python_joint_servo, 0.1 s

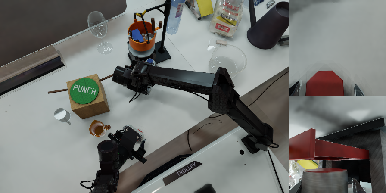R joints 39 141 124 -64 56 -99, 475 -102 78, 56 -59 -59, 73 69 0, 46. L joints -29 82 20 23 28 24, 243 88 24, 35 -74 -58, -90 -43 0, 59. Camera 117 126 771, 32 -18 -93, -48 -87 1
right.servo_j([0.686, 2.462, 2.164, -1.113, 0.982, -1.723])
right.gripper.move(0.046)
left.servo_j([-0.509, 1.440, 0.344, 0.409, 0.495, 0.413])
left.gripper.move(0.059)

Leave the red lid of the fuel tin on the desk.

right.servo_j([0.686, 2.462, 2.162, -1.112, 0.985, -1.723])
right.gripper.move(0.033)
left.gripper.move(0.060)
